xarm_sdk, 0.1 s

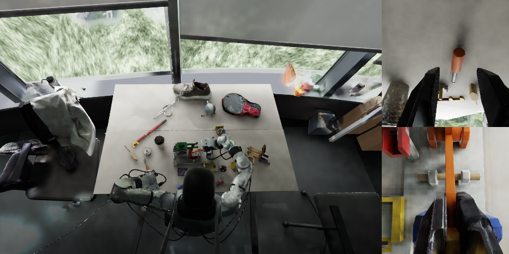R 327 -40 62, -8 60 -80, 99 13 0, 9. L 161 267 50, 37 21 -90, -50 87 0, 36. Camera -92 37 1154, 46 1 -89, 7 -100 2
right.set_servo_cartesian([326.8, -39.7, 61.8, 180.0, -37.2, 97.6])
right.set_gripper_position(93)
left.set_servo_cartesian([160.7, 267.5, 49.7, -179.9, 25.2, -149.9])
left.set_gripper_position(370)

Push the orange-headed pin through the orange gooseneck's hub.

right.set_servo_cartesian([326.9, -39.7, 61.8, 180.0, -37.2, 97.6])
right.set_gripper_position(0)
left.set_servo_cartesian([160.1, 267.8, 48.2, -179.8, 25.0, -149.9])
left.set_gripper_position(383)
